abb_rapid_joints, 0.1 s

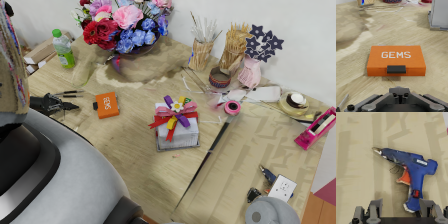R joints 6 0 -84 132 102 -12 46, 347 -341 76, 53 -5 -85, -7 -100 1, 52. L joints 127 -32 -53 -90 -45 -18 43, 324 400 41, 65 -60 -47, -68 -74 0, 0. Camera -14 -225 848, 50 31 -81, 52 -85 0
T_ROB_R: MoveAbsJ [5.7,-0.3,-84.2,132.4,101.6,-11.5,45.6], vmax, fine, tool0;
T_ROB_R: g_MoveTo 51.9;
T_ROB_L: MoveAbsJ [126.8,-32.0,-53.3,-90.4,-44.5,-18.4,42.9], vmax, fine, tool0;
T_ROB_L: g_MoveTo 0.0;

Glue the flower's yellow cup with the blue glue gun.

T_ROB_R: MoveAbsJ [5.9,-0.9,-84.1,132.6,103.5,-10.7,46.4], vmax, fine, tool0;
T_ROB_R: g_MoveTo 47.1;
